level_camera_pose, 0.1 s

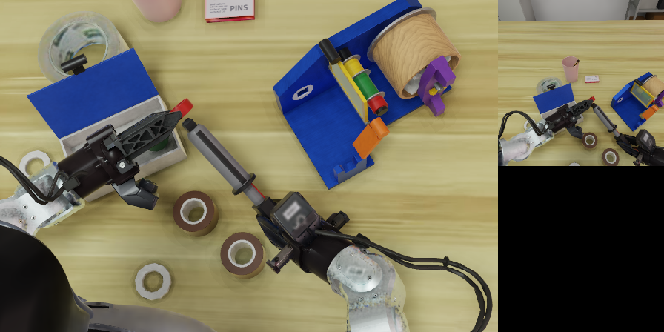R -94 820 207, -65 48 59, -70 -6 -71, 20. L -196 742 302, 84 2 54, 29 -86 -42, 35. Camera 877, -14 94 31, 99 14 0
R476705302435548559430494429020 L451685325584502554529414458035

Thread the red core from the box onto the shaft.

R476705302435548559430494429000 L454688323584503554529414458031
